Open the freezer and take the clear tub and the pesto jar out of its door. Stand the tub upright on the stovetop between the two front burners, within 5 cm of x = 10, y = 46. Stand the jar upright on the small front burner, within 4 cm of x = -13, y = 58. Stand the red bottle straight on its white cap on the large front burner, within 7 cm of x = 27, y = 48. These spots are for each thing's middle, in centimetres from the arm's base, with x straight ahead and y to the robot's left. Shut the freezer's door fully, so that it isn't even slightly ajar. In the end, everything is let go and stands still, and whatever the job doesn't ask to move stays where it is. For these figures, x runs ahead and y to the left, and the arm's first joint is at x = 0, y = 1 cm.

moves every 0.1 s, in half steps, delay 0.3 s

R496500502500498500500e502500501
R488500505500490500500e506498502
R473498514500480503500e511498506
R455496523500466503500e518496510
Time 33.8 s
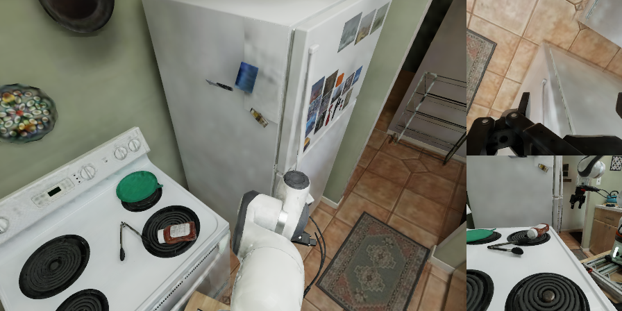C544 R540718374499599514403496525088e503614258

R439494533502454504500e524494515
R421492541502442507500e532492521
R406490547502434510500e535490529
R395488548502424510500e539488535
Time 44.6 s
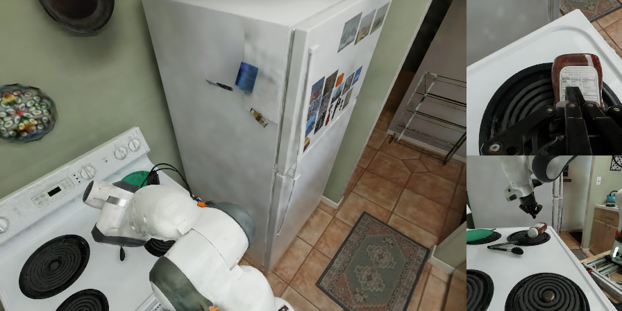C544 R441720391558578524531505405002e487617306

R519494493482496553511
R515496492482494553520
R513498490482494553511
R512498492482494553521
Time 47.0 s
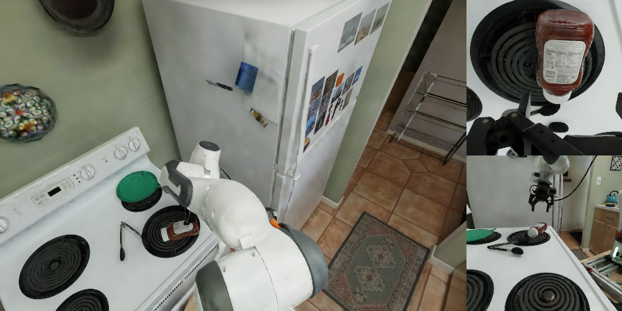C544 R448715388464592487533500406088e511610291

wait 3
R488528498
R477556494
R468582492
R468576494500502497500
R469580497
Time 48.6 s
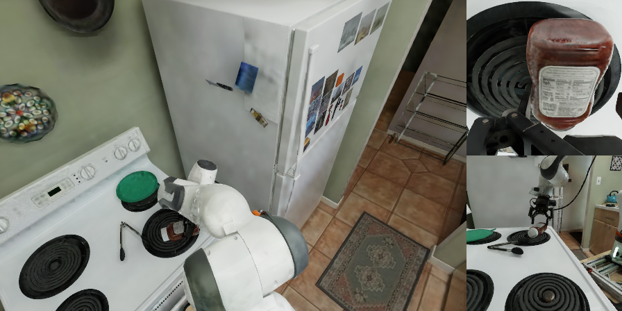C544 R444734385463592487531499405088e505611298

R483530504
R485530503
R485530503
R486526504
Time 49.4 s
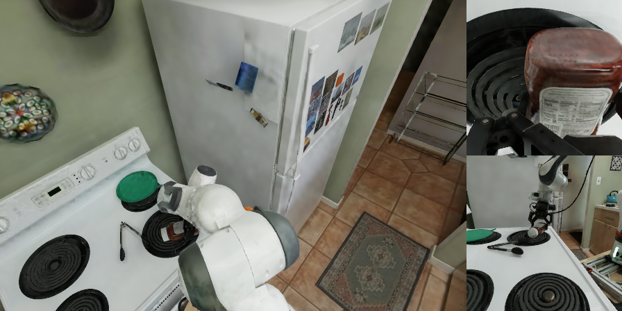C544 R443740385463592487531499405088e502612302

R486508504
R491508505
R495504506
R498500506
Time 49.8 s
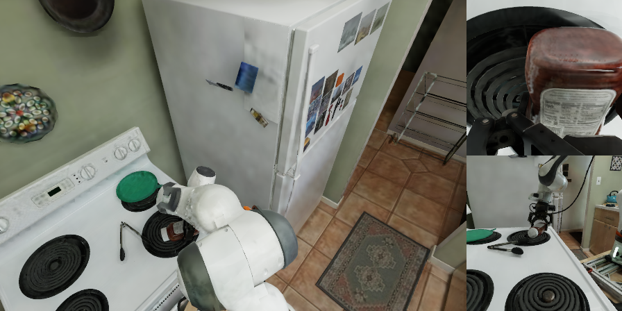C544 R442741385464592488531500405088e501613302

R498496506
R499496504
R500496503
hold
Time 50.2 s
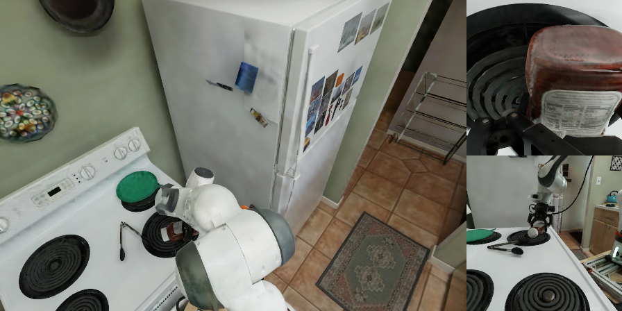C544 R441742385464593488532500405088e500613303

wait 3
R507500504500504500500
R514500509498506499500
R514500509500506497460
R512500507500504497460
R508500506501502498460
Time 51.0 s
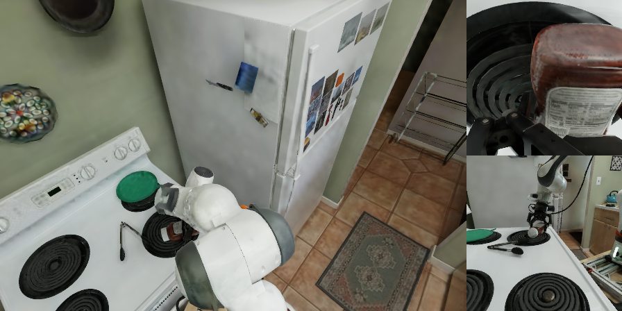C544 R441742386464593488532500405088e500613303

R505500504501502498460
R505500504501502498460
R505500504501502498460
R505500504
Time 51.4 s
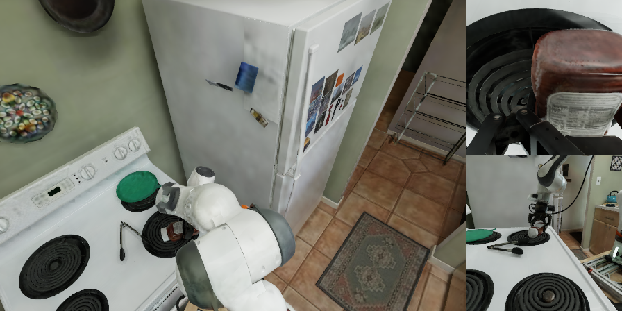C544 R442742386464593488530500405075e501613303

R505500504
R505500504
R505502504
R507468504506500484490
R507436504511498468490
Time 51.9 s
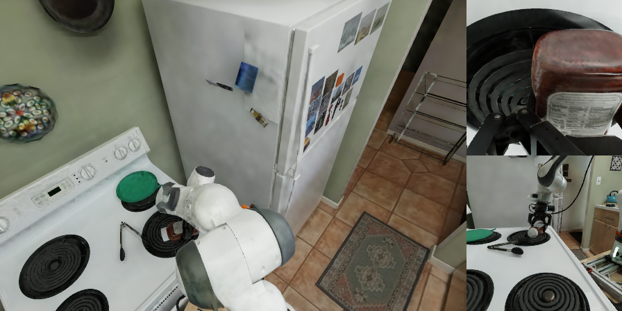C544 R442742386464593488530500405075e501613303

R502420504517496457490
R487410497519496456490
R478420489519496456490
R479436488517496454490
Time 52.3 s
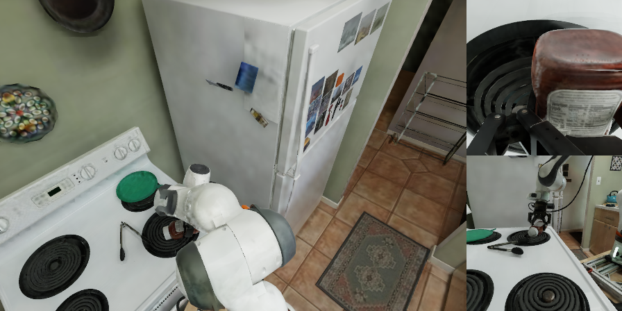C544 R445740389474596491530499405075e501613302

R484450492517496452490
R488458495515496450490
R489460501517496449490
R486464507515498447490
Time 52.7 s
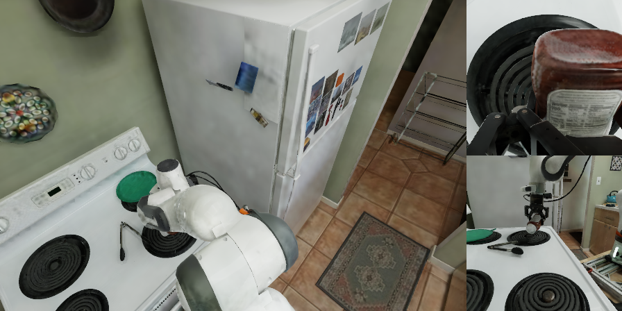C544 R442731390498600503532503405075e501612298

R485464508515498447490
R483466512516498446490
R484464513516498446490
R484464513518498444490
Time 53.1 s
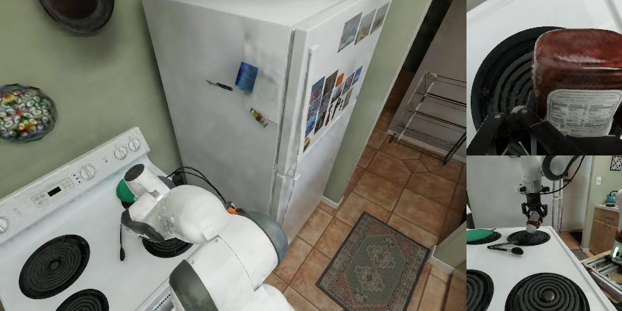C544 R441727389523597512534504406075e497613299

R484462513518498444490
R483460514518498444490
R481460513519498446490
R481458513520498444490
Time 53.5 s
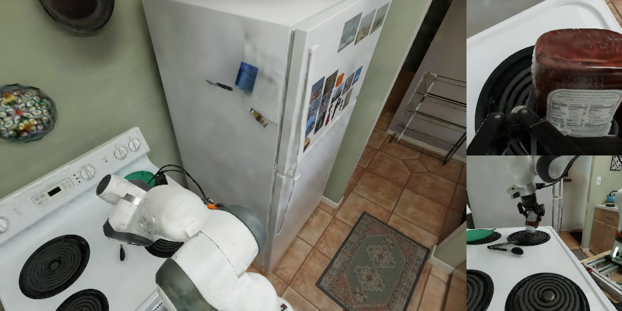C544 R440724391546586521537503407075e490615303

R483456512520498444490
R484456510519500443490
R482456509519500443490
R482458509519500446490
